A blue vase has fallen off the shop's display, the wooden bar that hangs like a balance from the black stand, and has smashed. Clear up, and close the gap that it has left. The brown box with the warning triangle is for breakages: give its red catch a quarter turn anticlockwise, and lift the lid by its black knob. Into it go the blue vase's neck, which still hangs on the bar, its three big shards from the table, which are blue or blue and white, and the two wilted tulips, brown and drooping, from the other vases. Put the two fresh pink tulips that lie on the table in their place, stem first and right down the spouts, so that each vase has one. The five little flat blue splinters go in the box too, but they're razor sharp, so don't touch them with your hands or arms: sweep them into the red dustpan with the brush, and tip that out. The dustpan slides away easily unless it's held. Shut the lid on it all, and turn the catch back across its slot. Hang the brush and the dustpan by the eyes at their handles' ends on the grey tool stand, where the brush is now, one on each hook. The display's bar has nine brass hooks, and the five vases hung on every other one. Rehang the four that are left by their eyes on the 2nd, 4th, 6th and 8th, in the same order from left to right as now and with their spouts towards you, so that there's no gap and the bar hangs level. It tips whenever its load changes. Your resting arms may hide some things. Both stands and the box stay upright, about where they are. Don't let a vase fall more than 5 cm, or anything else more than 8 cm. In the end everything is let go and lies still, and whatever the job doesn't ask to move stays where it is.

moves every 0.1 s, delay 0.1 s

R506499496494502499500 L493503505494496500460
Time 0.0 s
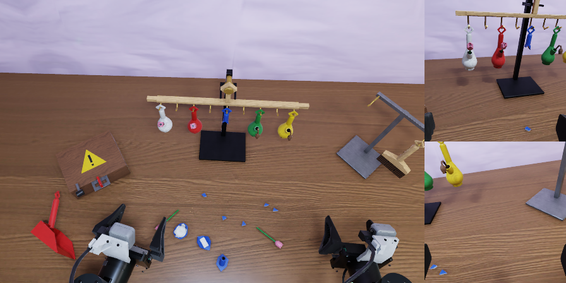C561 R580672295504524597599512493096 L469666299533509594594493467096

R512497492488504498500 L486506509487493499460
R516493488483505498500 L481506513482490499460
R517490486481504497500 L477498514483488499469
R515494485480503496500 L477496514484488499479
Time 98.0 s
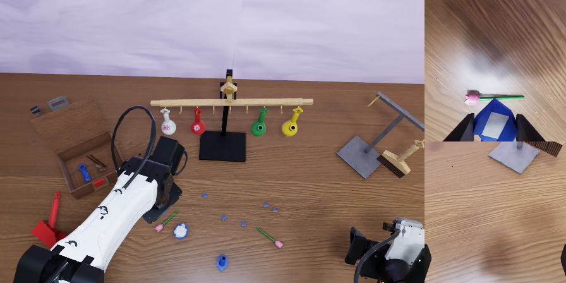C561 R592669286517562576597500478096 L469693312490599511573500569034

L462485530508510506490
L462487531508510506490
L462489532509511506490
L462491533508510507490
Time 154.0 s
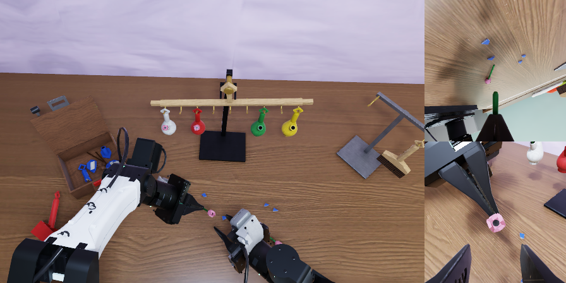C561 R508679296433532567571500570036 L500686306573568496538463585003

R492497511502501502500
R492498512
R494499511
R496499510
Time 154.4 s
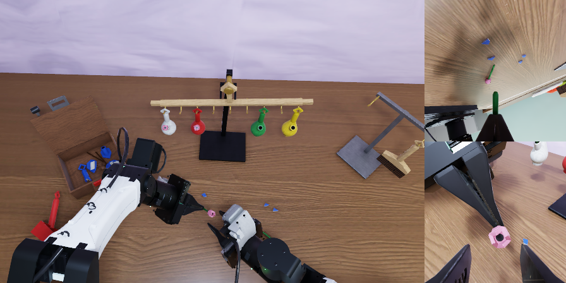C561 R505679299433531567571500571036 L500686306573568496538463585003

R497498509
R497499509
R497500510
R498501510
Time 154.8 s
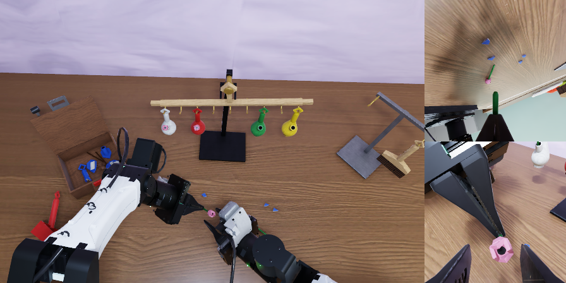C561 R503679300433531567571501571036 L500686306573568496538463585003

R500500508
R501499505
R502498504
R502499504
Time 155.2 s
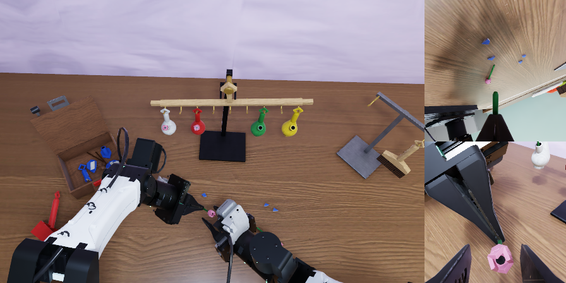C561 R502679301433531567571501570036 L500686306573568496538463585003

R503500504
R503500504
R502500503501501500463
R501501501501500500463
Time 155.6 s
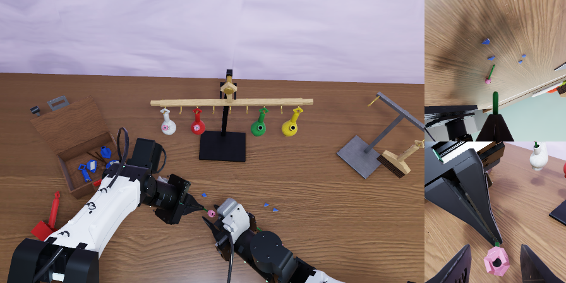C561 R503679302433530568571501570015 L500686306573568496538463585003

R501501500501500499485
R501501500500500500485
R501501500500500500485
hold
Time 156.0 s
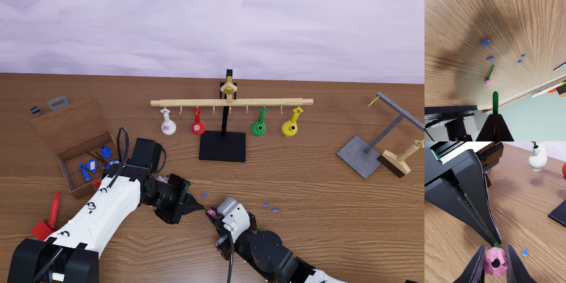C561 R503679302433529568571500570016 L500686307573568496538463585003

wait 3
L500500499499501500523
L500500499499500500523
L500500499499501500516
R501502499
R501503499
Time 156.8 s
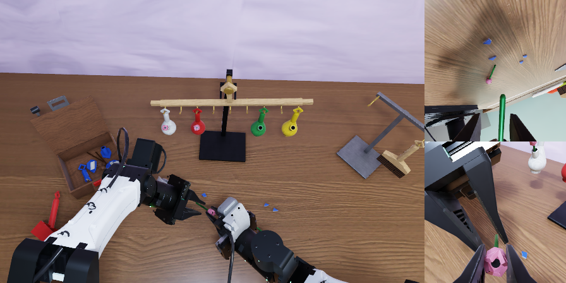C561 R503678303433528568571500570016 L499687306573568495539465585025

R501503499 L500499502
R501503499 L501498503
R501503499 L501498503
R501502499 L492490504
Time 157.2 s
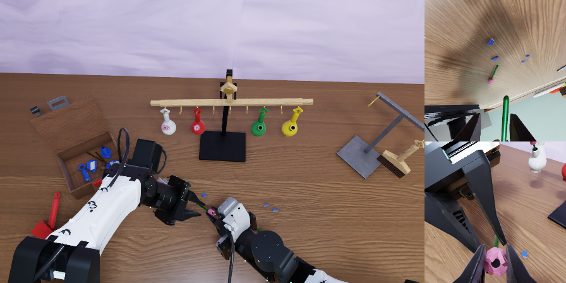C561 R503679302433529568571500570016 L499687306573568494539465585025

L483483504501499500500
L474477503502499501500
L471475498
L470477492506503507500
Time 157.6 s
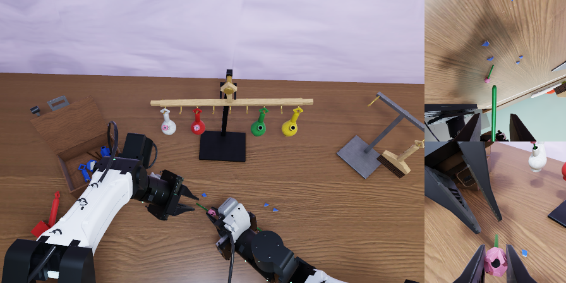C561 R503679302433529568571500570016 L493683308573569496538464585025

L470478488510505512500
R508496509498506499490 L471483485514507516500
R516492518496511498490 L470489486516507519500
R523486528494517498490 L469494487516506521500
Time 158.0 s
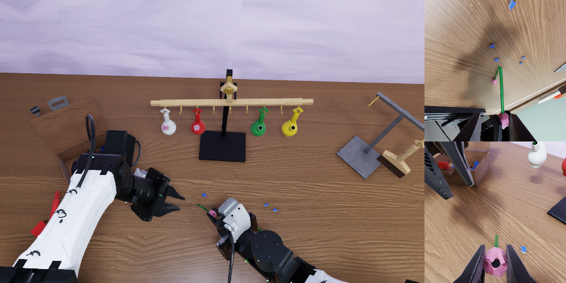C561 R505681303436533569573500568016 L486677306565576502546458578025

R526479536494522499490 L469499487515506522500
R519483527496517500490 L476503489510504516500
R522488526494518499490 L475503490510503517500
R526491527492520498490 L473503490512504518500
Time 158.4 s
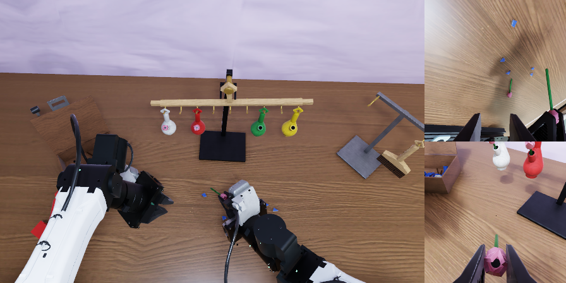C561 R512676312448537577583501555016 L480675304553584509557456570025

R520488524494517499490 L477502491510503515500
R522482526495519500490 L476499493512503516500
R525483527494520499490 L473500493513503517500
R521485523496517499490 L478502494510502514500
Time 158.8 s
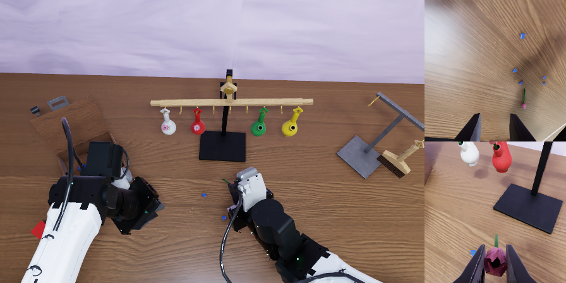C561 R518674319463544582592502540016 L474675301543589516566457562025

R524484526496519499490 L476500495513503516500
R527487526494520498490 L474500496514504518500
R522489522495517499490 L478501496511503515500
R524489525494519498490 L476498498513503516500
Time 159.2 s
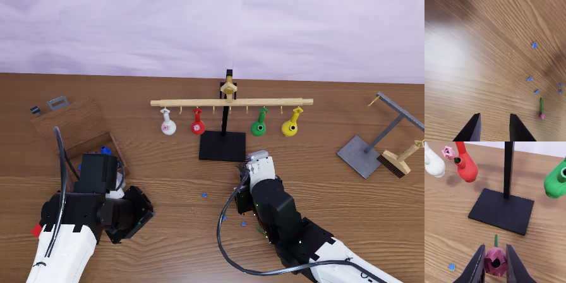C561 R525668327478547585597502524016 L469674298532592524573460555025

R527492525493520497490 L473498498515503517500
R522494522494517498490 L477499498513502514500
R524491523495518498490 L475497498514502516500
R525491523494518497490 L473497500516503518500
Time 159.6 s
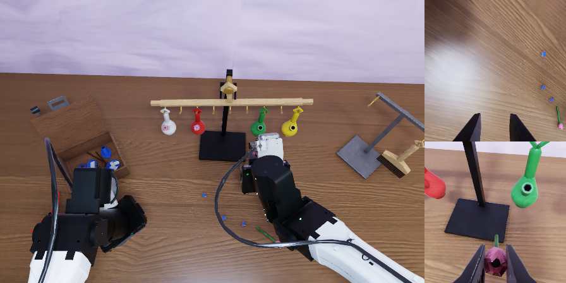C561 R531666334491553584600501509015 L464673296524592533580463547025

R521487528495516498490 L469497498517504521500
R517485527497512498490 L467495497519504522500
R510491516498507499490 L467493499520505522500
R505497507499505499490 L467494499519505523500
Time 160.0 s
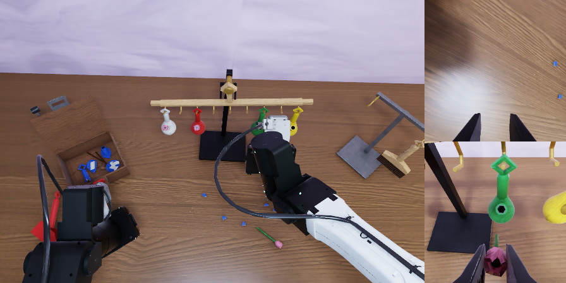C561 R536663342502556583600500498015 L457673293511588546588470537025

R503499502499503499490 L467493500519505523500
R502498503500503499490 L468492501519505523500
R501496503501503500490 L475493503515503518500
R501495504501503500490 L478492504514503517500
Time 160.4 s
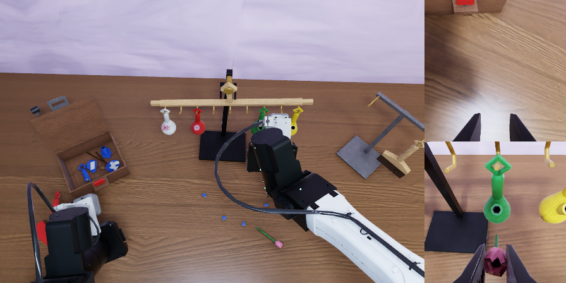C561 R537664342503558582600499498015 L449672291499581559594480529025

R501495504501503500490 L480491504514504516500
R500495503 L479493503514503515500
R500498501 L483493504511502512500
L487491506511502511500
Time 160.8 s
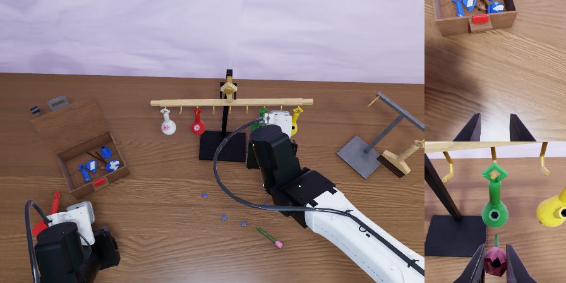C561 R537662343505557582600499495015 L444671289491574566596489525025

L489492506510503510500
L488493504511502510500
L487492504512502509500
L488491505512503509500
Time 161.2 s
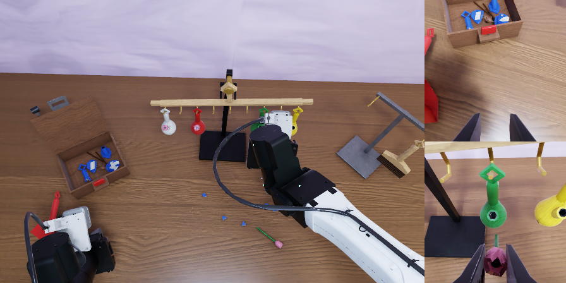C561 R538662343505557582600499494015 L441671289488570570597495522025

L490492506510503508500
L495491507508503506500
L497492508507502505500
L497492507507501504500
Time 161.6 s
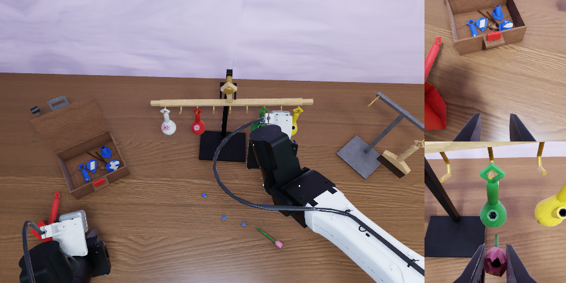C561 R538662343505557582600499494015 L440671289487567573598498520025

L496492507507500503500
L496493507506500503500
L496494506505499502500
L497495504504499502500
